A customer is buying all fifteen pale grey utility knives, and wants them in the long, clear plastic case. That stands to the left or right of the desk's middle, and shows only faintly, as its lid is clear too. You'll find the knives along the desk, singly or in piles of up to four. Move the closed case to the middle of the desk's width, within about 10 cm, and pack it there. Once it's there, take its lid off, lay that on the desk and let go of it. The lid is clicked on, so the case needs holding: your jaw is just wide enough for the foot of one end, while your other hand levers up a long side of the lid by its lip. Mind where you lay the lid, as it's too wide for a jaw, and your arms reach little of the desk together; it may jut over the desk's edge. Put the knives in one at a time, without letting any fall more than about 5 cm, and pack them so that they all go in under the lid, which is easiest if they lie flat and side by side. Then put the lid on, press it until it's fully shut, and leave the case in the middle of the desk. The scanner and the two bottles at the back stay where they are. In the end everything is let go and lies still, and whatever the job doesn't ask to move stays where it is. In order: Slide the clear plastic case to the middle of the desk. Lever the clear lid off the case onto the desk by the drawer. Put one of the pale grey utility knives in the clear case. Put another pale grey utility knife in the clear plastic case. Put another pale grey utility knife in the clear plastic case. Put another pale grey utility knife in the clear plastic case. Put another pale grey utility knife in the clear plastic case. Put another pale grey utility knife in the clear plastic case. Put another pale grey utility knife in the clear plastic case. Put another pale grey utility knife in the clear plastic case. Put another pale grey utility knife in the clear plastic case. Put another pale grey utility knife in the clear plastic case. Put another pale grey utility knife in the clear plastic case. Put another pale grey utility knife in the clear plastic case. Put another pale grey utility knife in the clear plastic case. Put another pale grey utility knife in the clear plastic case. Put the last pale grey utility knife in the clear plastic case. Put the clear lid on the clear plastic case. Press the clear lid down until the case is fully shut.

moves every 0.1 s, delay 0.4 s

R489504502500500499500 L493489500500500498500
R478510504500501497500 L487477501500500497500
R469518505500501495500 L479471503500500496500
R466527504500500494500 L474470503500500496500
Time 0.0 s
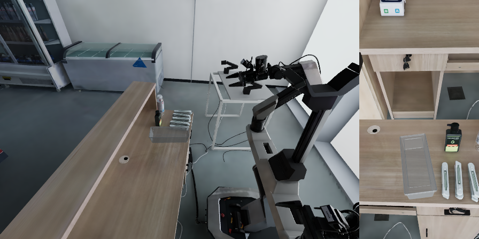C539 R571602460404526508509503600106 L579637292403516516516498599106

R468528503499499494500 L474474502499499496500
R470531503499499493500 L471477505499501496500
R471531503500499493500 L467479503499499497500
R473531503500500493500 L467482504500500496500
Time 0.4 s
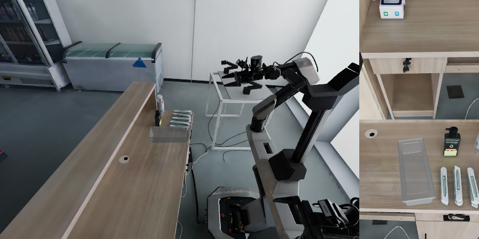C539 R565603461404526509510503599106 L575631293403519517517498599106

R474533502500499493500 L465487503499499496500
R475535501500499494500 L463488504499499497500
R476537501500499493500 L463491506499500497500
R478539500500498493500 L462494506499500497500
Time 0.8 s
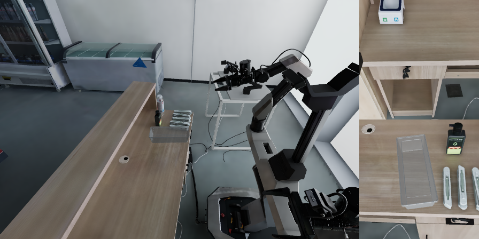C539 R553611462405530508509503600106 L563622295405525517517498599106

R479540500500498493500 L461497507499500497500
R481541500500498493500 L462500507499500497500
R483542499500498493500 L463503507499500497500
R485542499500498493500 L462505508499500497500
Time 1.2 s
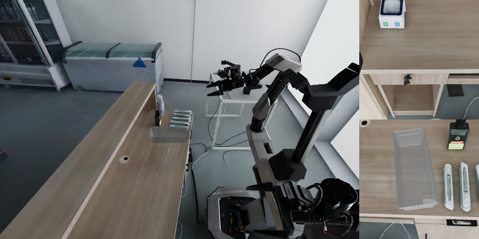C539 R543621463406534507509503600106 L550618296406529516516498599106

R487542498500498493500 L463507508
R489543498501498493500 L464510509499500497500
R491545497501497493500 L464513509499499497500
R493545496500497493500 L465513509
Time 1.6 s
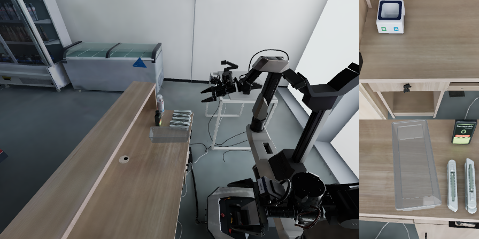C539 R536632463408538506507503600106 L536619298407533515516498599106

R495546496500497493500 L467516510499500498500
R497546496500497493500 L468518510499500497500
R499544495500497493500 L470517510
R501533496500498494500 L479511506
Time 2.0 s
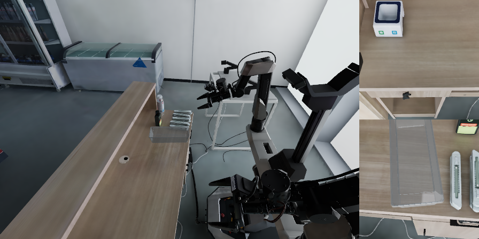C539 R531644463409542504505501600106 L523623301408537515515499599106

R502528496500498495500 L484510505500500499500
R502523496501497496500 L485509505
R503523496500497496500 L485509506499500499500
R503520497500498496500 L488510505
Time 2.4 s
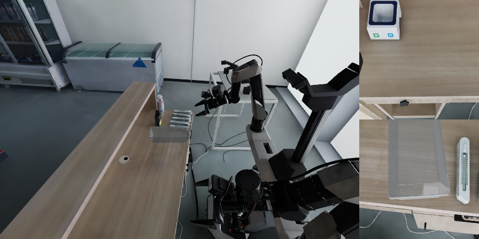C539 R529657463411546502503501600106 L512630305410540515516499599106

R503518498500499497500 L490506504
R503515498 L492505503
R503514497500499497500 L492504503
R503513497500499497500 L492503503
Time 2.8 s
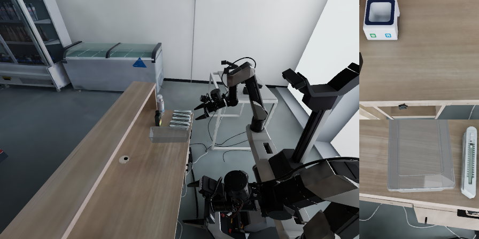C539 R529664462413548500500501600106 L508634306410542515516500599106

R502512497 L492503503
R502511497 L493503503500499500500
R503509497501499497500 L495501502
R503506498 L497499502
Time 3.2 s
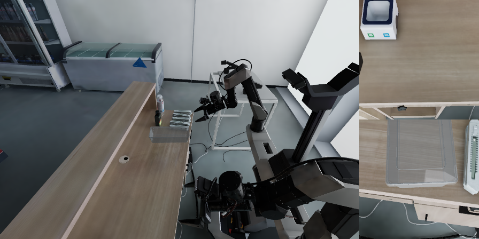C539 R529667462413550499500501600106 L505636307411542515516500599106

R502503498 L498499501
R501502498 L498499501
R501502498 L498499501
R501501499 L498499500
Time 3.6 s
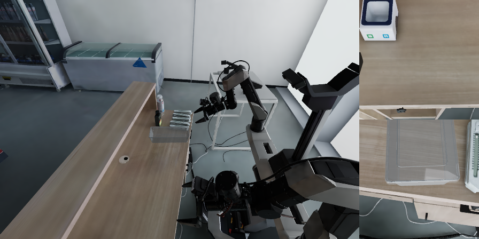C539 R529669461413550499500501600106 L504637308411543514516500599106

hold
hold
hold
R500514500500500498500
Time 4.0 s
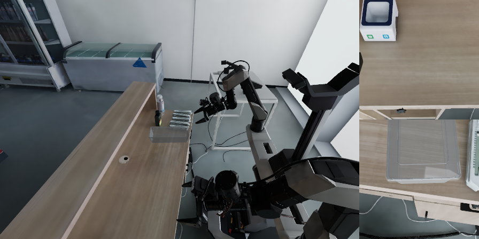C539 R529670461414551499499500600106 L503637308410542514515500599106

R499526500500500495500
R499540500499500492500
R499544499499499491500
R499537499500499493500
R499536500500500493500
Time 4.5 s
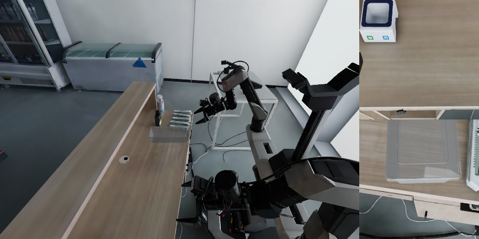C539 R529672461414552499499500600106 L503637308410542514515500599106

R497538500500500493500
R498535500500500494500
R499536499499500494500
R498536499499500494500
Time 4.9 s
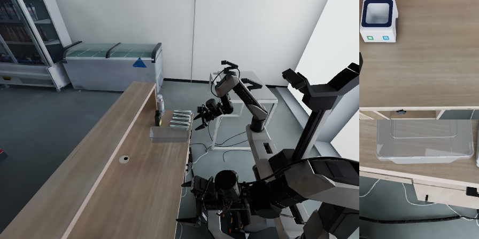C539 R529684461420560498498500600106 L503637308410542514515500599106

R498534499500500494500
R499523500500500496500
R498518499
R496516500
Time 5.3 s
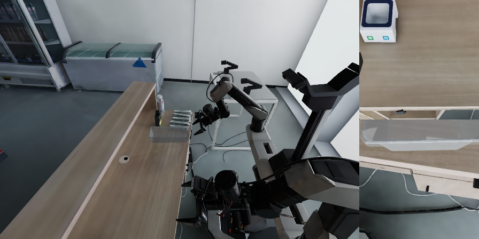C539 R528698461424565498498501600106 L503637308410542514515500599106

R497517500
R497515500
R497512499
R497509499
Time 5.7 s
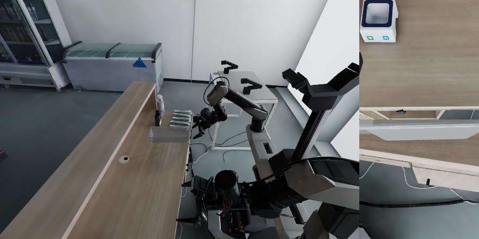C539 R527706461427569498498501600106 L503637308410542514515500599106

R497509500
R497509500
R498509500
R498506500
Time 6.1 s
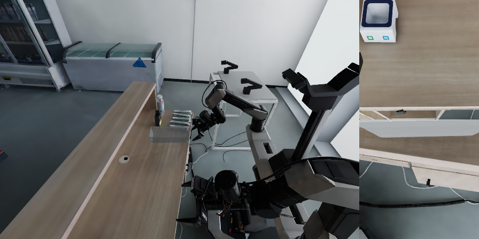C539 R526711461428569498498501600106 L503637308410542514515500599106

R499503500
hold
hold
hold
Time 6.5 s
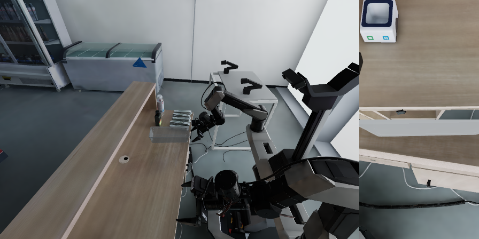C539 R526713461428569498498501600106 L503637308410542514515500599106

R493502500500500504500
R487504499500500507500
R485507499500500506500
R485508498499500505500
R491504499499500503500
R492503499500500502500
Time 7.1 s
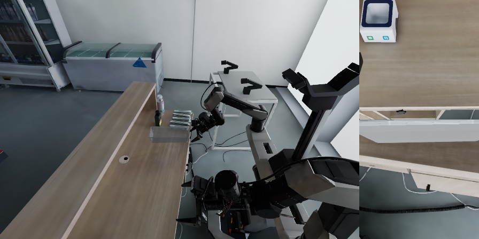C539 R523713461425566498498500600106 L503637308410542514515500599106

R491502500500500502500
R489501499500500503500
R494501500
R495501499
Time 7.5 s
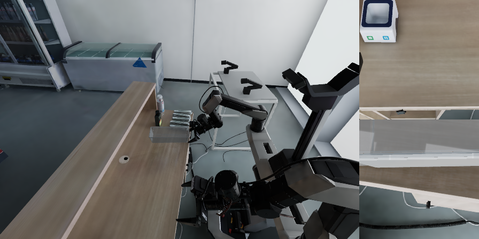C539 R519715460421562498498500600106 L503637308410542514515500599106

R493501500499500502500
R491501500
R492502500500500502500
R494501500
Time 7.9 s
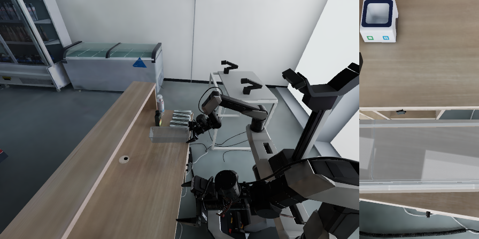C539 R516715460419559498498500600106 L503637308410542514515500599106

R498501499499500501464
R500501499499500500464
R501501499499500500468
R501501499500500500468
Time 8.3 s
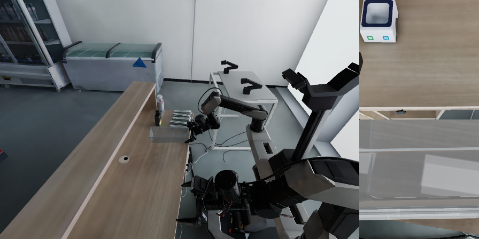C539 R512715460418557499498500600106 L503637308410542514515500599106

R501502499500500500468
R501502499
hold
hold
hold
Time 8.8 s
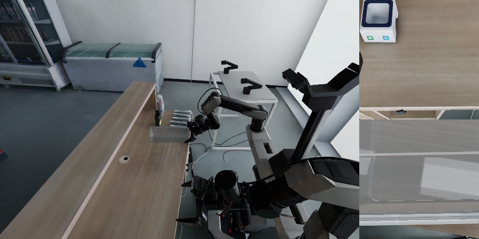C539 R512715460417556499498500600103 L503637308410542514515500599106

R499500495 L495505508495507500495
R499500490500501499490 L490511515491513501495
R499500483 L487515519490516501492
R499500478 L487516519490516501495
R499500473499500500490 L488514519490516503492
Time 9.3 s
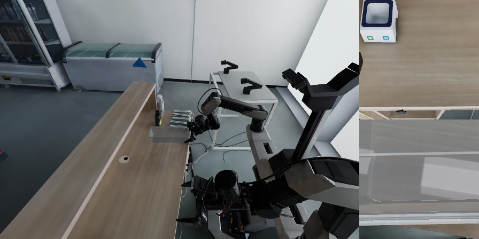C539 R512715460417556499498500600103 L503637308410542515517501599105

R498500472 L488514519490516503494
R498500469 L489516519490516503492
R498501469500500500490 L490516518491516504495
R498500469 L492517518491516505492
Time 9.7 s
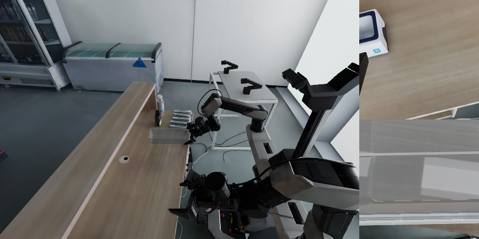C539 R511715455417556501501500600103 L499642316414544528537516591096

R498500469500500500490 L492517518491516505494
R498500469 L492517517491516506492
R498500469500500500490 L493517517492517506494
R498500469 L494518517492517506492
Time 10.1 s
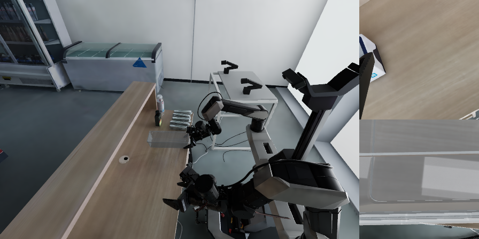C539 R511715447417556502503500600103 L495647322419544539554528579088

R498500469500500500490 L495518516492516507494
R497500470500501500490 L496518516493516508492
R497499469 L497518516494516508494
R498499469500500500490 L498519515494516509492
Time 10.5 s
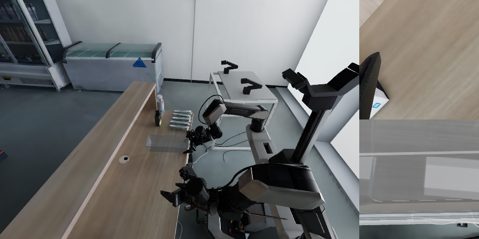C539 R510715435417556504505500600103 L492654330427543553569544557077

R498499469 L498518514494516509494
R498499469499500500490 L499519514495515509492
R497499470500501500490 L500519514495515510495
R497499470 L502520513495516511492
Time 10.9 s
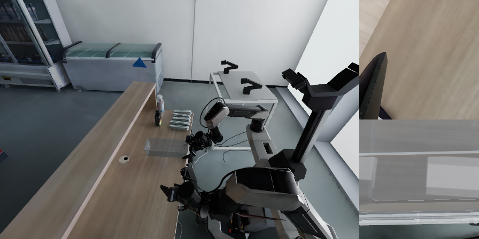C539 R509715424418557506508500600103 L491661336436542565574557536067

R497499469500500501490 L502520512496516511494
R498498470 L503519512497515511492
R498498470499501501490 L504520511497515511494
R497498470 L505520510497515512492
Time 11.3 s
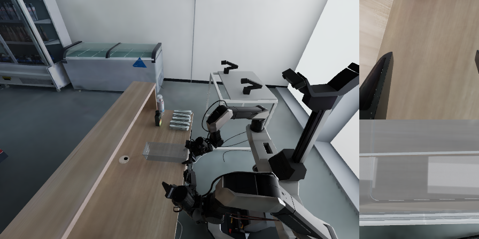C539 R509715414418557508510500599103 L491668342446539575570570514058

R497499469500500500490 L505520510498514512494
R497499470500501500490 L506520509499514513492
R497498470 L508520509499515513494
R497498470500500501490 L509520508500514513492
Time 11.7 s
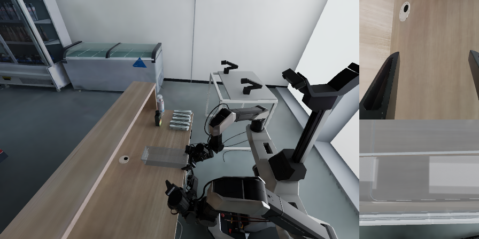C539 R508715404418557510512500599103 L493675347458535584559581496048

R497498471500501501490 L509520507501513513494
R497498471 L510521506501513514491
R497498471500501501490 L511521506501513514494
R498498481 L512520506502513514492
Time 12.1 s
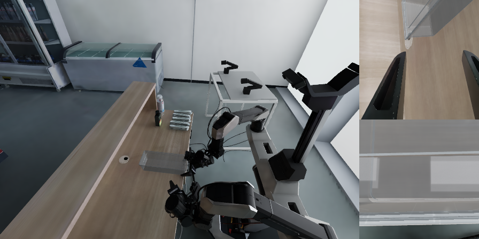C539 R507716393419557511514500599103 L496683350470530591540590484039

R498498491 L512520506503513514494
R498498500 L508518509503508509495
R498498501 L503515511502504504500
R498498502 L502510513502503503500
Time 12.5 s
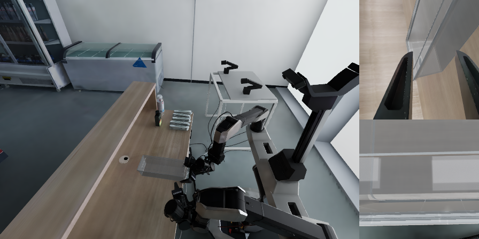C539 R507716383419557512515500599103 L500690353482524596518596480029

R498498502 L501507512502502503500
R498498502 L501505509502501502500
R499498501 L501505508
L502506507501502501500
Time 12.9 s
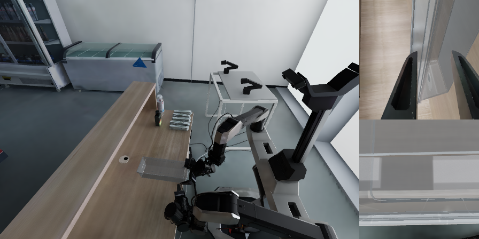C539 R507716381419557512515500599103 L502697355488520597507598481023

L501505507
L501504507501501502500
L501503506
L502502504
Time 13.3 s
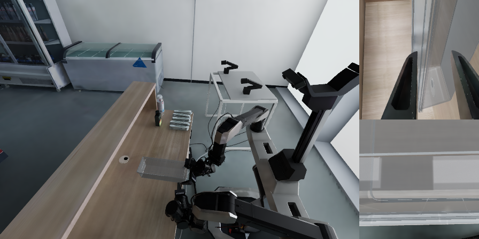C539 R507716381419557512515500599103 L502699359490517598504599483023

hold
hold
hold
L499499506
